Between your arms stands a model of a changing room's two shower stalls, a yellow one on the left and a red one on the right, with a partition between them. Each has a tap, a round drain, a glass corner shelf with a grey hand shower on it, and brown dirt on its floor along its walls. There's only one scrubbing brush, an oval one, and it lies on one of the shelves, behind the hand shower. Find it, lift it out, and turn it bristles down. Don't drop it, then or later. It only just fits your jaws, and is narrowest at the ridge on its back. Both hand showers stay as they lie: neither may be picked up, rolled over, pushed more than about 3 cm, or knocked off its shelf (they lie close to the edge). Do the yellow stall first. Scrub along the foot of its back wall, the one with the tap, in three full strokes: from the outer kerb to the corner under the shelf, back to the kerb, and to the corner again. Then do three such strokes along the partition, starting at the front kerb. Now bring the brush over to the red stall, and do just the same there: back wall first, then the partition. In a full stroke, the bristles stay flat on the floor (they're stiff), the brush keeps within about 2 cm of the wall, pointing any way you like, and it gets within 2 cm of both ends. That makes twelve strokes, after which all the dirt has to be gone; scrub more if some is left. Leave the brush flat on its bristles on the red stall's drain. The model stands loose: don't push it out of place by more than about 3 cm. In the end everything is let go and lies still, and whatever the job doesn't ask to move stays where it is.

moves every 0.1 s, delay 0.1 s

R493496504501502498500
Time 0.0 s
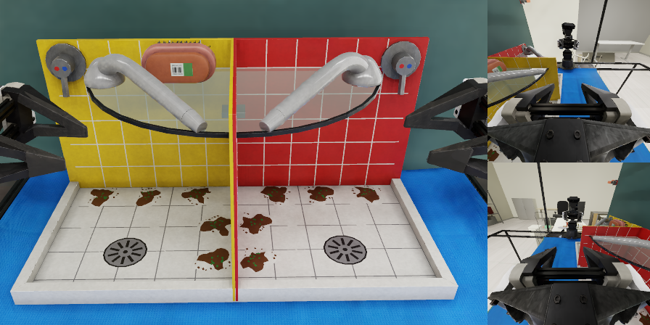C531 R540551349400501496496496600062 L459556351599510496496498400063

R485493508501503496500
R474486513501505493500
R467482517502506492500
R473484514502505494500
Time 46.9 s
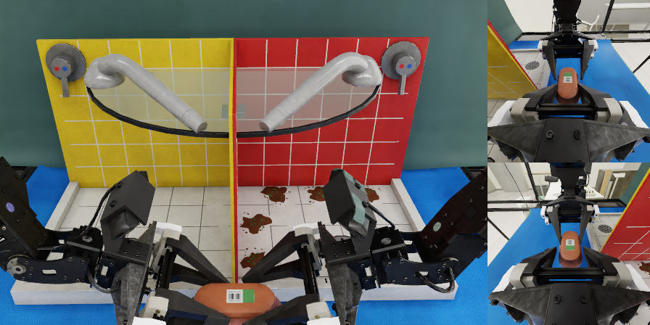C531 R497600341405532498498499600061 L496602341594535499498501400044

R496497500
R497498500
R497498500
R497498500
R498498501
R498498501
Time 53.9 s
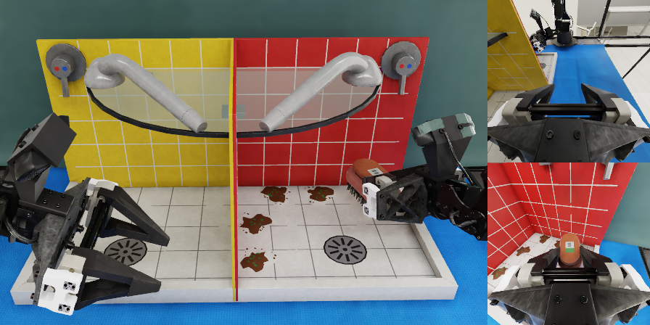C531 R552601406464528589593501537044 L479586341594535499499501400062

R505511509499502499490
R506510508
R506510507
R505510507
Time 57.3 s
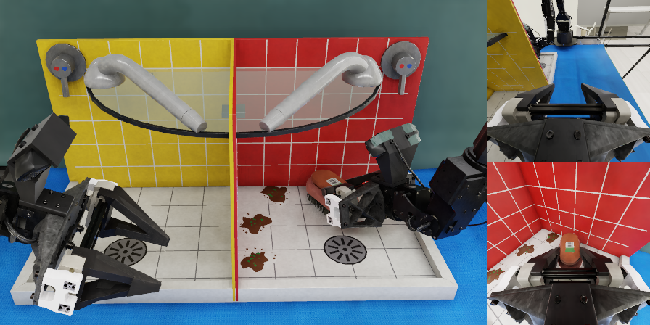C531 R535610414450530581585500553045 L479586341594535499499501400062

R463499500500492500490
R463499500500491500490
R463498500500491500490
R463498500500491500490
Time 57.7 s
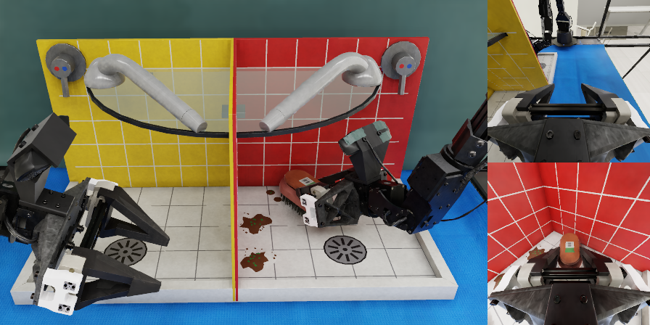C531 R523610415442530576580500561045 L479586341594535499499501400062

R462498499500491500490
R461498499500491500490
R467498500500493500490
R473499499500494500490
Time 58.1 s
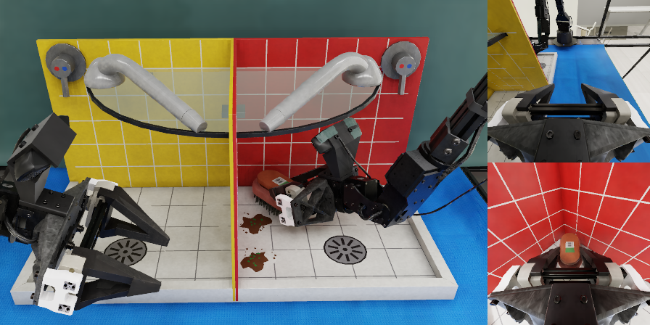C531 R512610415436531570574500568045 L479586341594535499499501400062

R491501500500498500490
R505502500500501500490
R522502500500505500490
R534502499500508500490
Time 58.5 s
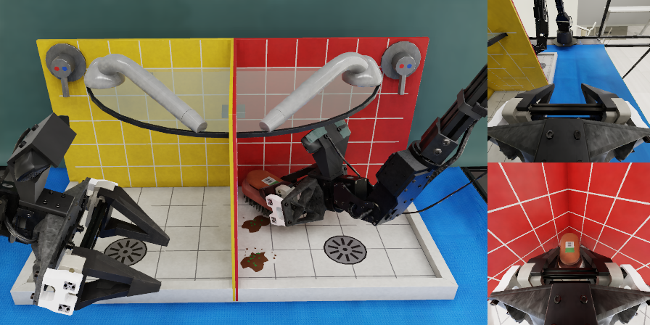C531 R512610415435529570574500568045 L479586341594535499499501400062

R542502498499510500490
R544503498499511499490
R544502497499510499490
R544502496499510500490
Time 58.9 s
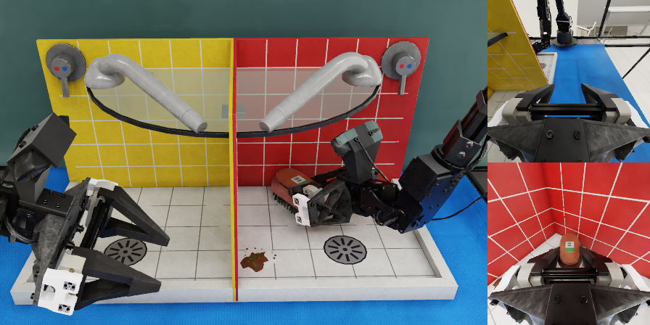C531 R527610416445529578582500558045 L479586341594535499499501400062

R544502496499510500490
R544502496499511499490
R544503496498511499490
R544503497498511499490
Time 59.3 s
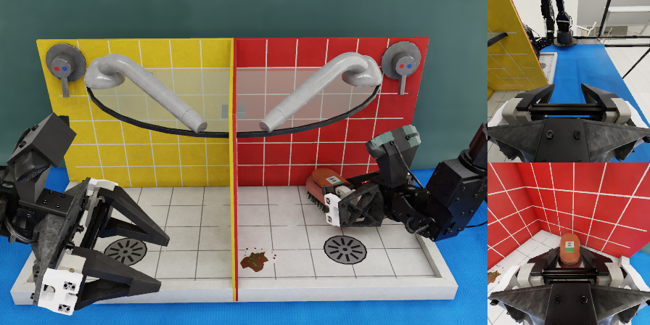C531 R541610415455529584588500547045 L479586341594535499499501400062

R544503497499510499490
R544503497499510499490
R537502498499509499490
R530502498498507499490
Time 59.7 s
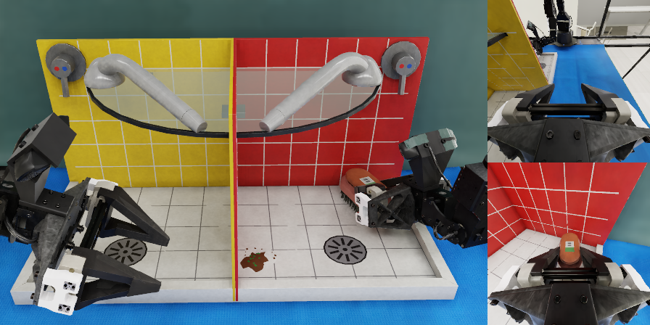C531 R555611415464529589593500537045 L479586341594535499499501400062

R513501497499503499490
R499501496499500499490
R484500496499496499490
R472499497499493499490
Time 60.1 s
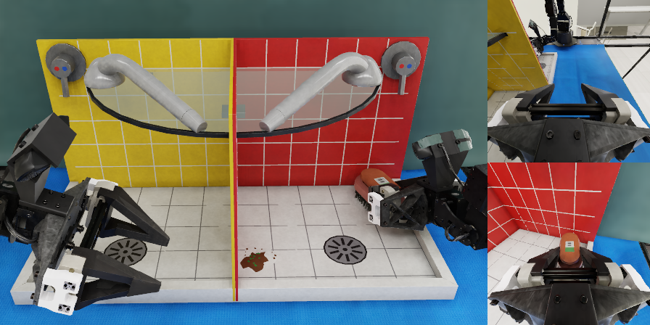C531 R558610415467529590594500534044 L479586341594535499499501400062

R464499497499491500490
R461499497499490500490
R461499497500490500490
R461498498500490501490
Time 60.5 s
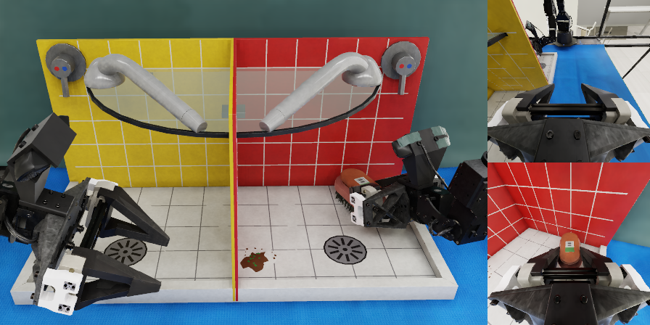C531 R548611415460530586591500542045 L479586341594535499499501400062

R461499498500490500490
R461498498500491500490
R461498499500491500490
R462498499500491501490
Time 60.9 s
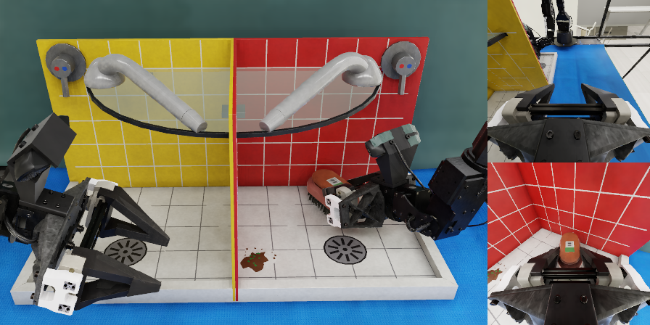C531 R535611414450531581585500552045 L479586341594535499499501400062

R462498499500491501490
R462498500500491500490
R462498500500491500490
R462498501500491500490
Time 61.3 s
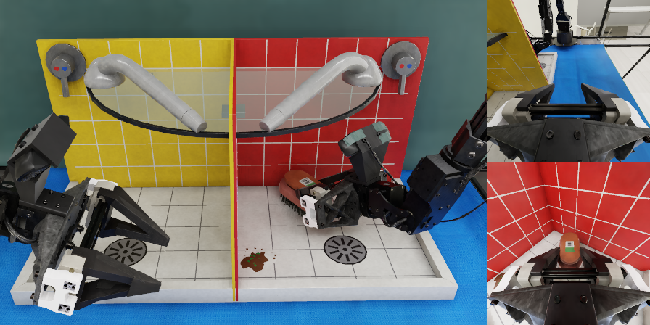C531 R523611414442531576579500561045 L479586341594535499499501400062

R463497501501491500490
R463497500500491500490
R468498500500493500490
R473498500501494501490
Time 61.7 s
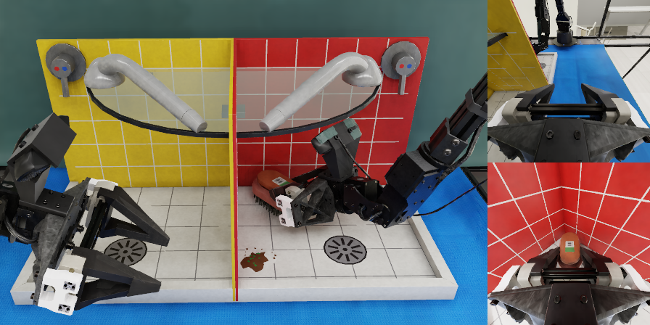C531 R512611415436531570574500568045 L479586341594535499499501400062

R486493497501496501490
R496488493
R507488488500496500490
R516488484500494500490
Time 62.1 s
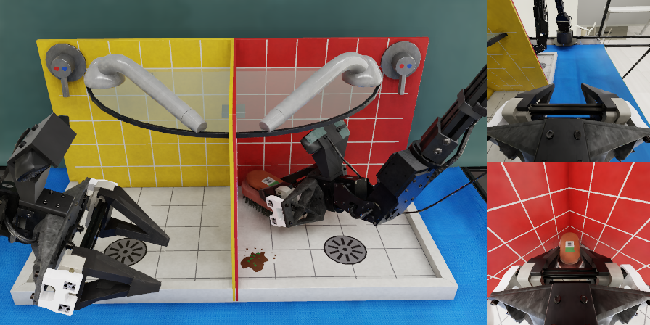C531 R511611414434532568571499570045 L479586341594535499499501400062

R519487475500491502490
R519487468501489502490
R514486471502490503490
R506488465501488503490
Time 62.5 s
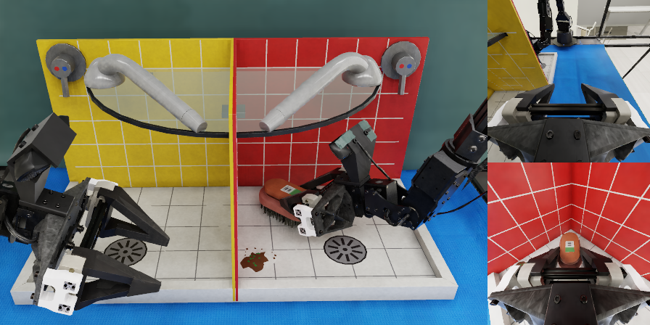C531 R519610406428533561564499577045 L479586341594535499499501400062

R500488458501487503490
R498490460501488502490
R493491462501489502490
R491492468501490503490
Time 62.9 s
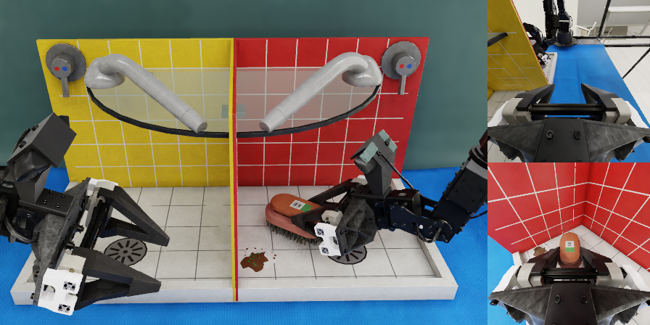C531 R520609394421533551554499584045 L479586341594535499499501400062

R490493470501491503490
R490493474501492502490
R492494480500494502490
R493494484500495502490
